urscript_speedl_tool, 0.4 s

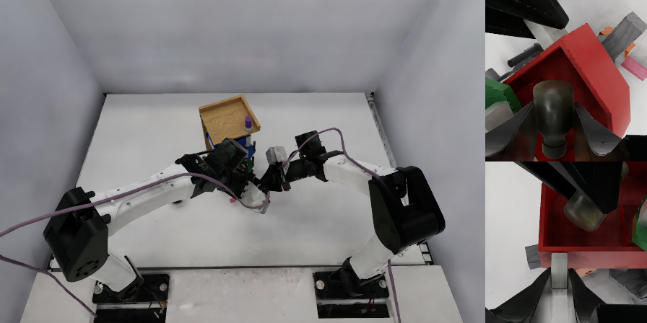R 57 744 374, -95 28 -17, -18 -2 98, 10. L 3 723 381, 52 82 25, -45 51 -73, 24. Camera 852, 1 85 53, 100 -1 0

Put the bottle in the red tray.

speedl(in_tool([0.000, 0.000, 0.000, 0.00, 0.00, 0.00]), a=5) # right
rq_move(255) # right
speedl(in_tool([0.001, 0.001, 0.001, -0.01, 0.00, 0.01]), a=5) # left
rq_move(154) # left
